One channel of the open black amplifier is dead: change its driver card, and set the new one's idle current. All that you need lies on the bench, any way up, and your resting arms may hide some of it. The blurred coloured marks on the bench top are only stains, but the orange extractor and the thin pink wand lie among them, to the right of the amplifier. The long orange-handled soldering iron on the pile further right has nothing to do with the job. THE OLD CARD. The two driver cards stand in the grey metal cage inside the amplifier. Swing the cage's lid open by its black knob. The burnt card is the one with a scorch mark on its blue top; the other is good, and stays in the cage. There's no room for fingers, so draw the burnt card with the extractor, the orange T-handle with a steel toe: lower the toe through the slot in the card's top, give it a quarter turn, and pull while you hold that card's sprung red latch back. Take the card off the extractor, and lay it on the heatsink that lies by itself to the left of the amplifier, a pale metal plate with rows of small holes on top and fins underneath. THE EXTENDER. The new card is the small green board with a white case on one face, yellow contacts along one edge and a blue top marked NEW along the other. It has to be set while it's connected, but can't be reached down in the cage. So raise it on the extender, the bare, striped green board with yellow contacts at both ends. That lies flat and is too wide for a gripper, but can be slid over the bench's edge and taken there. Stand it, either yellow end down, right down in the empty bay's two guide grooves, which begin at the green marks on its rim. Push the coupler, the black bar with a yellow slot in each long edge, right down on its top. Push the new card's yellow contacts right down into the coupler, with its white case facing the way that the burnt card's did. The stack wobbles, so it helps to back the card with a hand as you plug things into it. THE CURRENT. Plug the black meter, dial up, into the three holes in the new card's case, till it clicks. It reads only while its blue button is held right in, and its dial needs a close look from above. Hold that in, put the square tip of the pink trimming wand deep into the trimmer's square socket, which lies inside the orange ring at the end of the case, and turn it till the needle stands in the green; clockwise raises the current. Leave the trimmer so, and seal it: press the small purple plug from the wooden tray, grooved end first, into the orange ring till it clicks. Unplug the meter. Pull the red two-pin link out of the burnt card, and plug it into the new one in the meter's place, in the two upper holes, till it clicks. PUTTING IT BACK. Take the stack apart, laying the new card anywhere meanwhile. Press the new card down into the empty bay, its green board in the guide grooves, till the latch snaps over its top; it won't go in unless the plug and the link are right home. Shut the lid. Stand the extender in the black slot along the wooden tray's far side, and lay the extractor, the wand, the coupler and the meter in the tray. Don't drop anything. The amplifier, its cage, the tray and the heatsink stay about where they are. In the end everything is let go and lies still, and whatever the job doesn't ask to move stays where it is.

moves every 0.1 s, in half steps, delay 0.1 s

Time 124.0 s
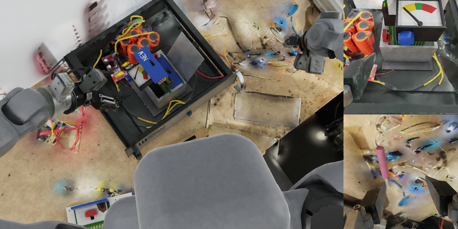C574 R592804400502592539400498509056e627671315 L461774354562564546560500420078e370676259

R528516502498504498500
R523514499
R519512498
R516508500498502500500
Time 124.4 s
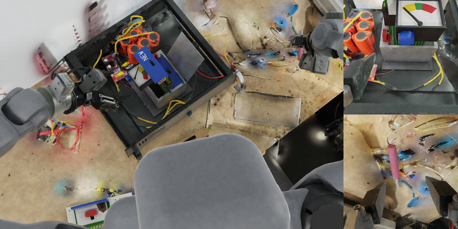C574 R596806401504592539401499511056e627672316 L461774354562564546560500420078e370676259

R515508499
R513508499498504500500
R513510499
R512508501
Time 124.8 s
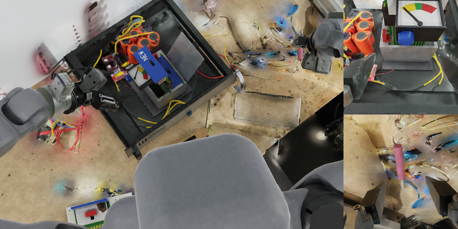C574 R599807401504592538401500512056e627673316 L461774354562564546560500420078e370676259

R506504499
hold
hold
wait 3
R501520496500500500468 L500500500500498502460
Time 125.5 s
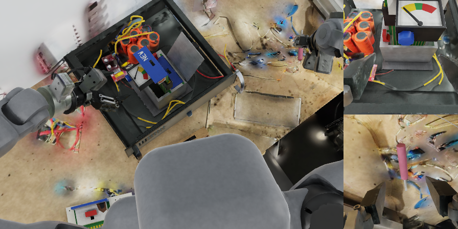C574 R600808402505592538401500513056e627673316 L461774354562564546560500420078e370676259

R499536494498500500468 L500500500500498502460
R499528494498500500476 L504500499500500500460
R497522503500500500492 L502500498498500498460
R498524508 L502500498498500498461
